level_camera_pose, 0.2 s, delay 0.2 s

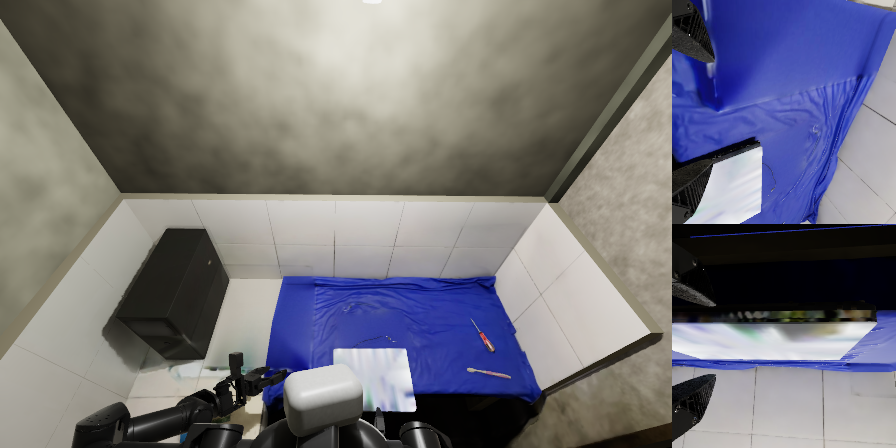R 171 1310 242, 1 25 97, 0 -97 25, 70. L -218 1217 377, 58 58 58, 80 -53 -28, 92. Camera 1367, 1 72 70, 100 -1 0
R543827310501525597500403525070 L445804344558558558580447472092

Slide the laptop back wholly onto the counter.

R543826315501526597500403526070
